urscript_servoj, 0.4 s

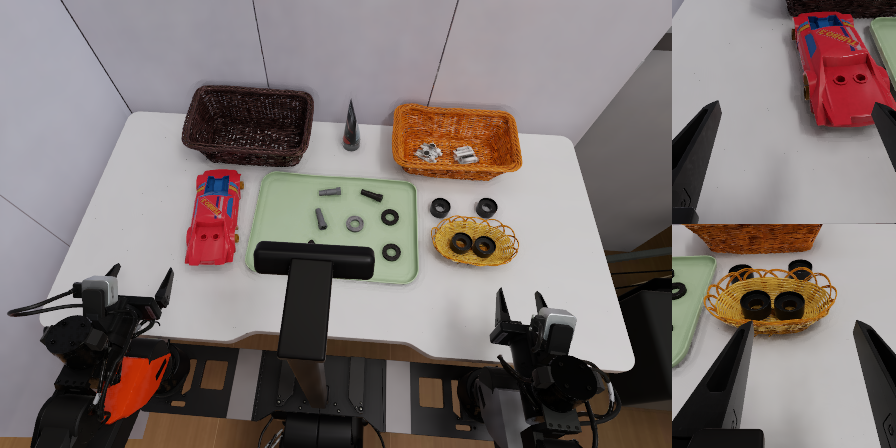R joints -1 15 -13 7 0 2, 139 -336 147, 98 -3 -19, -3 -100 -3, 59. L joints 0 15 -11 6 2 0, 139 335 129, 97 2 -24, 2 -100 0, 94. Camera -109 -34 799, 49 3 -87, 8 -100 1
servoj([-0.0213, 0.2682, -0.2355, 0.1295, 0.0017, 0.0430]) # right
rq_move(93) # right
servoj([0.0013, 0.2550, -0.1925, 0.1117, 0.0316, 0.0062]) # left
rq_move(0) # left

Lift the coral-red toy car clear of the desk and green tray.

servoj([-0.0190, 0.7318, -0.5649, 0.3352, 0.0048, 0.0010]) # right
rq_move(97) # right
servoj([-0.1622, 0.7632, -0.5322, 0.2843, 0.1748, -0.0538]) # left
